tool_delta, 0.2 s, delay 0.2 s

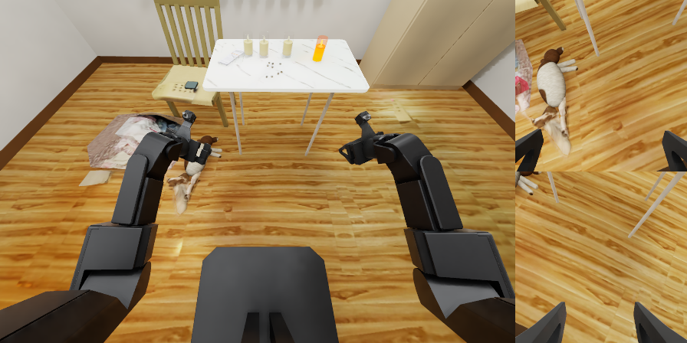R 309 445 349, -17 76 62, 91 -13 40, 54. L -216 450 362, 16 76 63, 91 13 -38, 100. Base. Camera 468, 0 87 50, 100 0 0

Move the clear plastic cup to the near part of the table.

R522513439521489483501 L539519454479487520499
